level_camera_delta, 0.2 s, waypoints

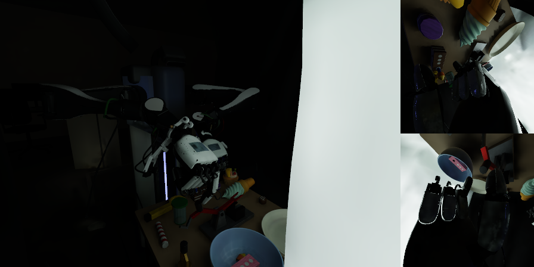R -6 264 416, 46 82 35, -60 0 80, 37, tips 49 101 62, 50 40 68, 27 74 -2, 39 71 -18, 48 69 -36. L 32 346 645, -36 90 -22, 53 0 -85, 45, tips 32 -115 65, 36 -37 73, 25 -74 9, 40 -72 -4, 57 -69 -15. Camera 411, 0 25 97, 100 0 0

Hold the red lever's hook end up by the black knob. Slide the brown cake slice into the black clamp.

R501525502499499501504t500498500i500500500 L498526499500499500506t500501500i500499500
